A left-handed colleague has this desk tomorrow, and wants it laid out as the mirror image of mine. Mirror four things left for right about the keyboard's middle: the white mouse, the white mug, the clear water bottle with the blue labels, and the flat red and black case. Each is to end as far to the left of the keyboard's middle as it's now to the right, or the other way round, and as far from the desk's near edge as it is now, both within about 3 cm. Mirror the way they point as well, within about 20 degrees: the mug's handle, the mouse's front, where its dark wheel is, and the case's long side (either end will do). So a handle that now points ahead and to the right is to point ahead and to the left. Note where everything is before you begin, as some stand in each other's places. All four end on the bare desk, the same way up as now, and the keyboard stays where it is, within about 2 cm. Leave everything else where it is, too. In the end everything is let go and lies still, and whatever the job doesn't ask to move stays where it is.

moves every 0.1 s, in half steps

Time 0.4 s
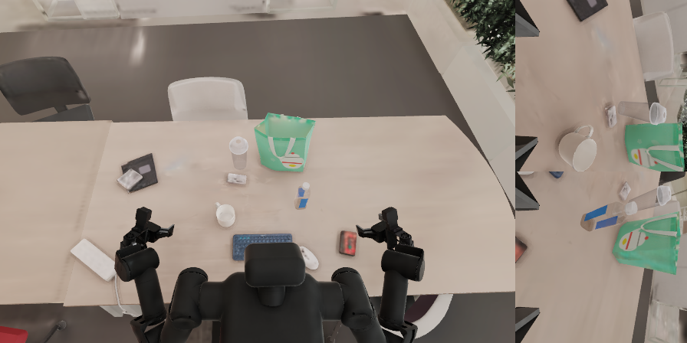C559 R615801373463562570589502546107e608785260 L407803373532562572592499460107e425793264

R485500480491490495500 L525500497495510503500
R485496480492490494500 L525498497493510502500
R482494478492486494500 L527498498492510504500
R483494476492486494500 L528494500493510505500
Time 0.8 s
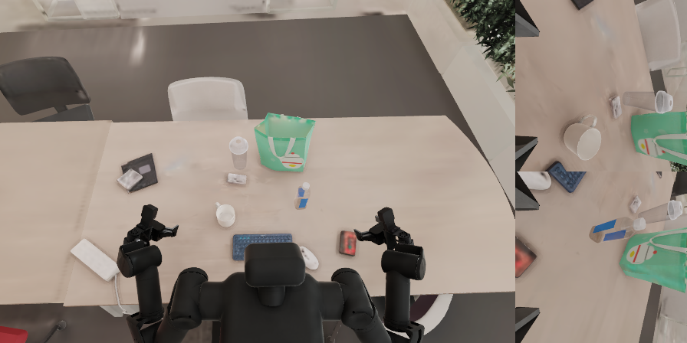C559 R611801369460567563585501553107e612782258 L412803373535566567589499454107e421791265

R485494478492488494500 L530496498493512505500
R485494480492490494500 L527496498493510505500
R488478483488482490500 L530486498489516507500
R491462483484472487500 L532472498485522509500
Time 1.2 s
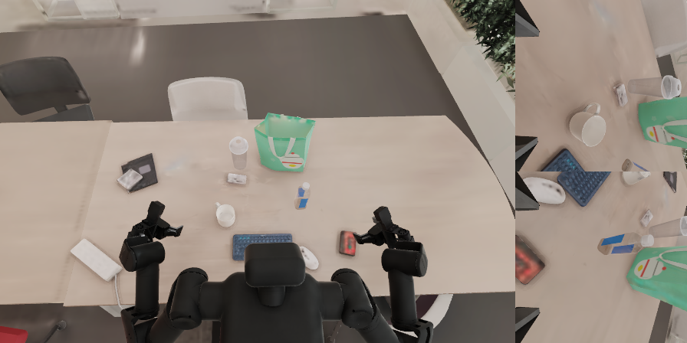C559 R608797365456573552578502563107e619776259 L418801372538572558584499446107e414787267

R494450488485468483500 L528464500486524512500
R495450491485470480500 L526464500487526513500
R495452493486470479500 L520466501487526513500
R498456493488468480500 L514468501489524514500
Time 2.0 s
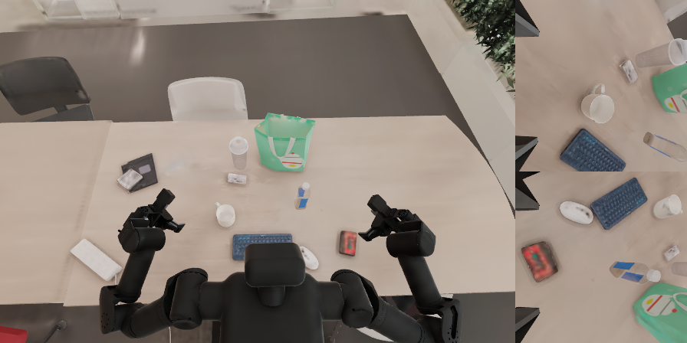C559 R607786363458586530558500581107e635759268 L423792372541582541570500429107e399775277

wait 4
L502506501e503504500
L507522508501492498500e515518497
L515546517505484497500e532536495
L530566524507480495500e552552493
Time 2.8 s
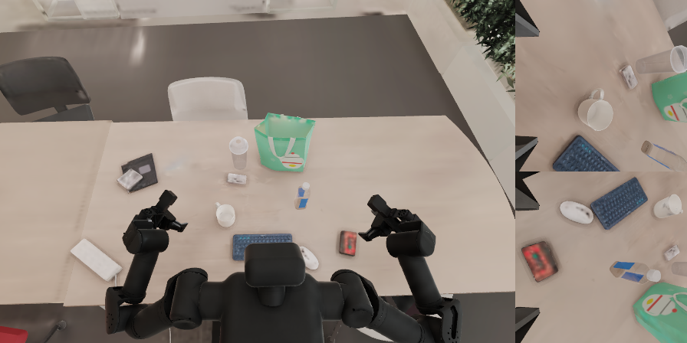C559 R607786363458586530558500581107e635759268 L425798375538580546576502435107e403779277

L543578527506476492500e569562494
L557582531506474492500e583566495
L570584531506472492500e595566497
L587578529506472492500e607562498
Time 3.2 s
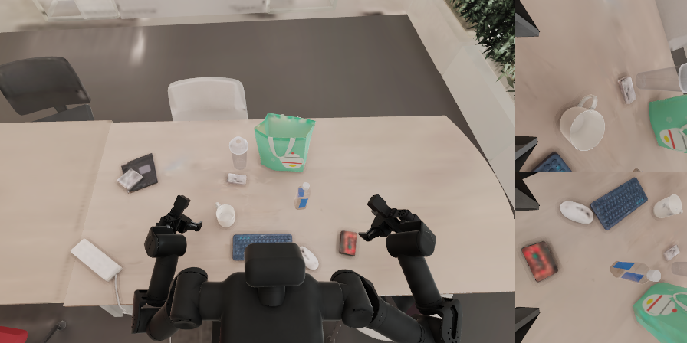C559 R607786363458586530558500581107e635759268 L436815382530576558587502452107e420792276

L597564526506474492500e612554500
L605548525506476492500e613544503
L602532523505478494500e607532507
L597516519505480497500e599522508
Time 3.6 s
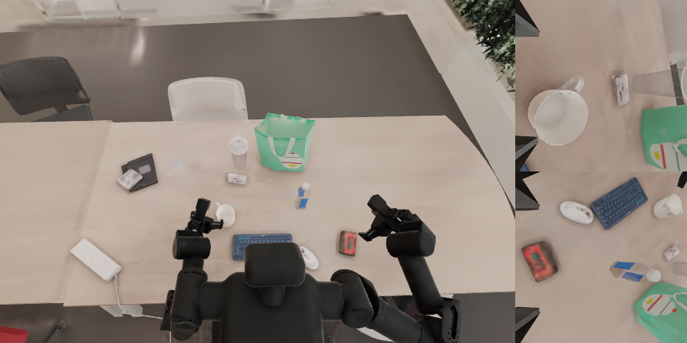C559 R607786363458586530558500581107e635759268 L454824387521572566595501469107e441800277

L584504516505484497500e583514508
L567498510504490495500e565508506
L536496506501494498500e539504506
L514498501e516502503
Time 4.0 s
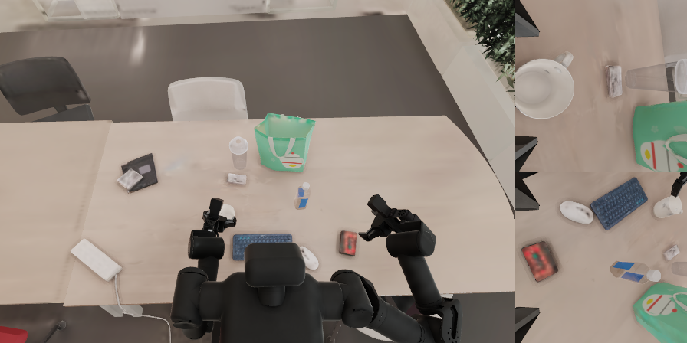C559 R607786363458586530558500581107e635759268 L465824389518571568597500475107e453802278

hold
hold
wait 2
L502512504500498500500
L504522508500496500500
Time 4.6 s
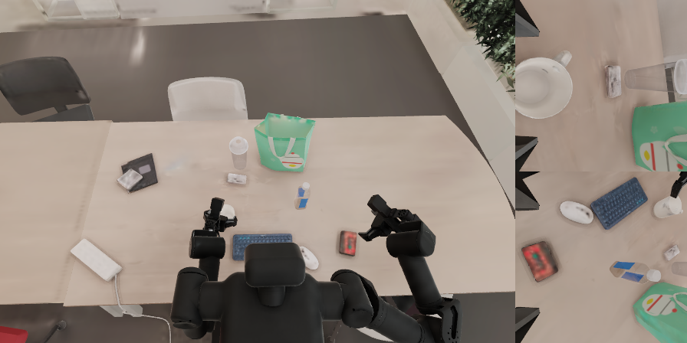C559 R607786363458586530558500581107e635759268 L466825390517570569597501476107e454802278

L502532507498494499500
L501532506
L500520503e488500496
L502520501500498500500e481500495
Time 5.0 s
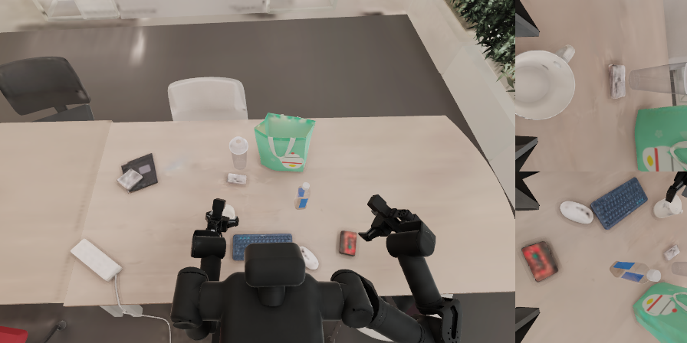C559 R607786363458586530558500581107e635759268 L467830391516570569598500478107e456802277

L496524505
L501532506498496499500
L500522503
L503520503e477500500
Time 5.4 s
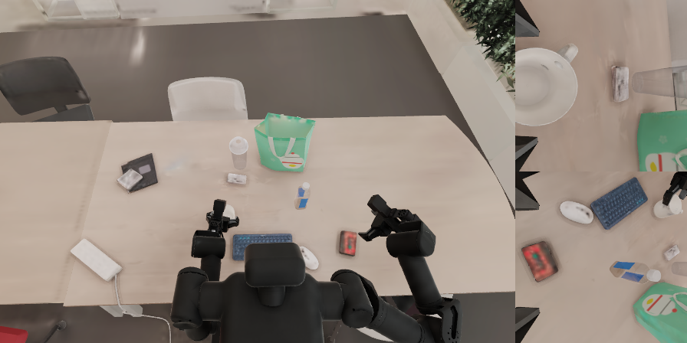C559 R607786363458586530558500581107e635759268 L467834392515570569598499480107e456802276

L499522504e466498501
L493518502
L497506500500500500460
L499500502500500500460
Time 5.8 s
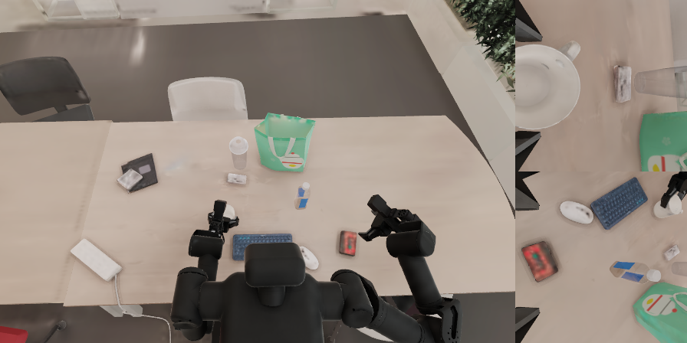C559 R607786363458586530558500581107e635759268 L467836393514570569598499480092e452802276

L497500500500500500460
L498502499500500500460
L498500499500500500460
L498500499500500500460
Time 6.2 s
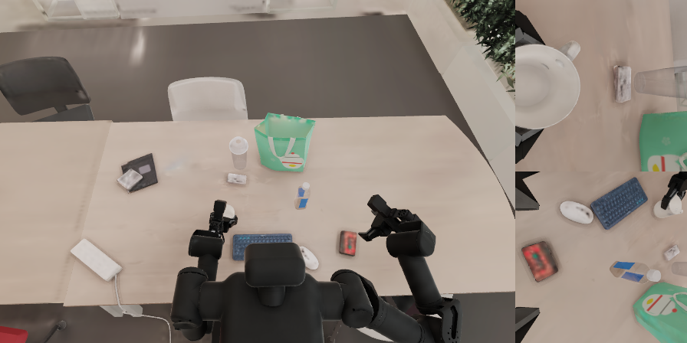C559 R607786363458586530558500581107e635759268 L467836393514570569598499480084e452802277

L498484499
L500468500
L501444506e478500524
L502430507e477500532
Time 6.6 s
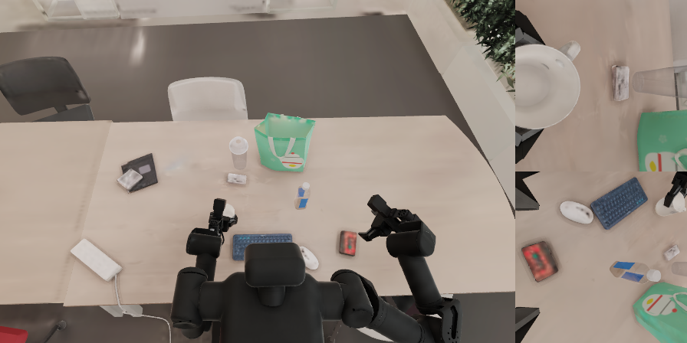C559 R607786363458586530558500581107e635759268 L467831392515572568598499480084e450802279

L495450509
L500476510
L500496503
L502496501
L502496501
L502496504
L500496503
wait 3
L508500506500502500490e499500504
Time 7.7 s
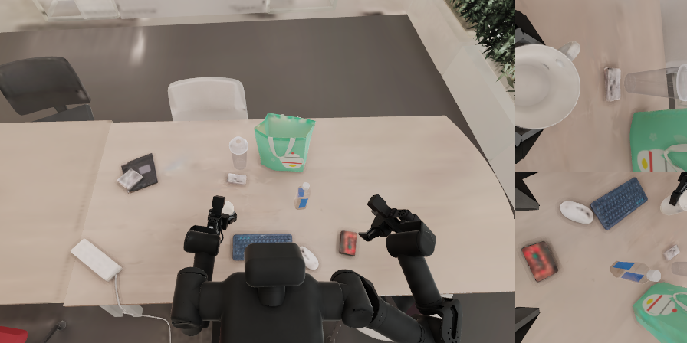C559 R607786363458586530558500581107e635759268 L467826393515571569598499480084e449802282

L529502518501508498490e501500518
L558506536502516494490e502500535
L584510552502522491490e507498552
L604510563503528490490e507496567
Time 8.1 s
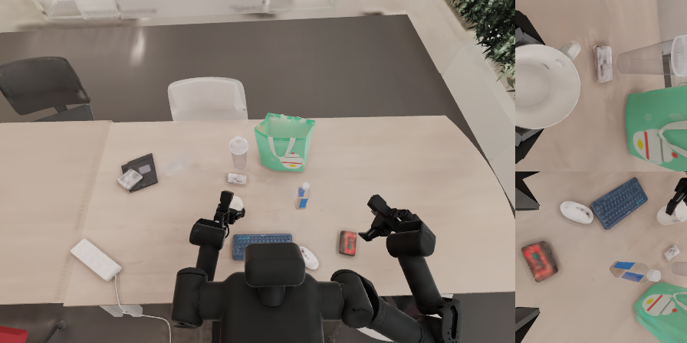C559 R607786363458586530558500581107e635759268 L480828401526569568595495468084e449801289

L621508566503534490490e509490579
L628506567502536491490e511484588
L630506565502538494490e512478594
L625506559504540498490e512470597
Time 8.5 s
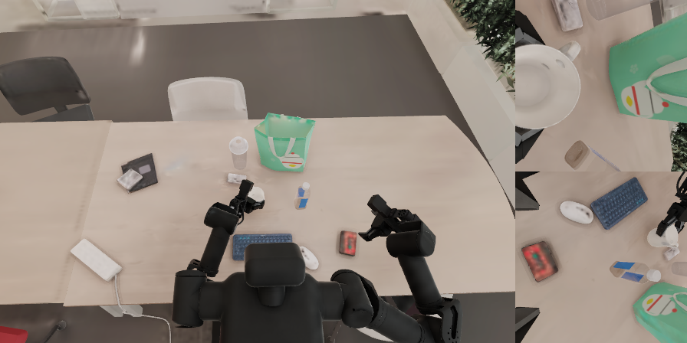C559 R607786363458586530558500581107e635759268 L505829414547565559583491444084e451798307

L612508552503540503490e512464594
L595510548502536504490e513458592
L573510546502532507490e512452587
L552510541501530511490e510450580
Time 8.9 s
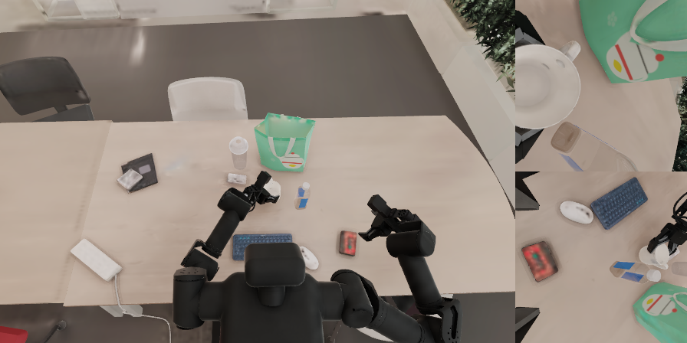C559 R607786363458586530558500581107e635759268 L523832423559566547566494425084e453790324

L533510539501526511490e511450570
L517506537501520511490e508454557
L503506531501514511490e507460546
L498502524501510508490e505470532
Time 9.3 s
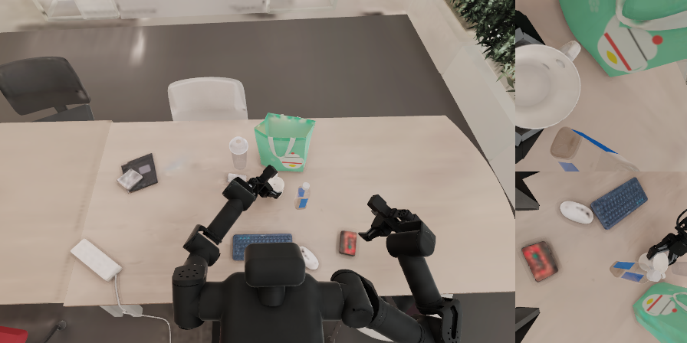C559 R607786363458586530558500581107e635759268 L526833429560570539556499417084e455782334

L499500514501506506490e505482519
L501500506e504492508
hold
hold
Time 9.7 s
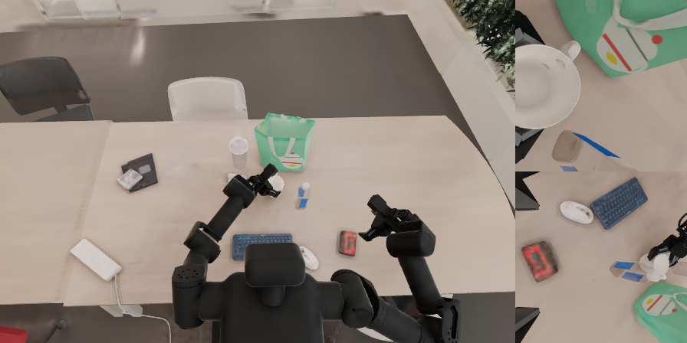C559 R607786363458586530558500581107e635759268 L526833430559571538554500416084e455780336

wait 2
L502510501
L502522501
L500520500
L501510498500500500524
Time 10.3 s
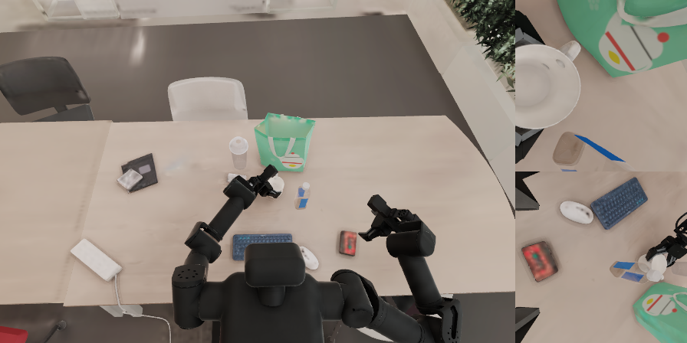C559 R607786363458586530558500581107e635759268 L526836431560571538554500416084e456780337

L501504498500502500524e491494505
L500504497500500500521e491494505
L490506500499500502508
L494506498
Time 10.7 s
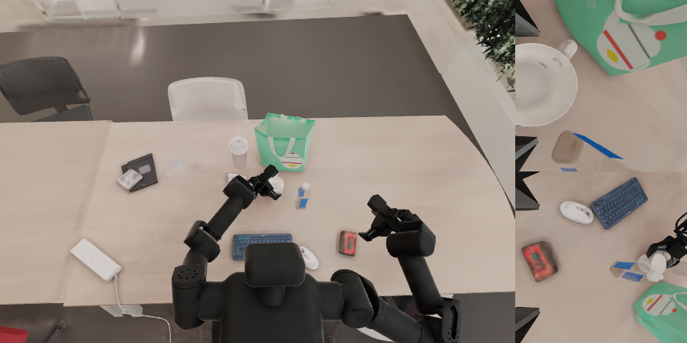C559 R607786363458586530558500581107e635759268 L527836431560570538553500415107e455779337

L496506499
hold
hold
L494482498
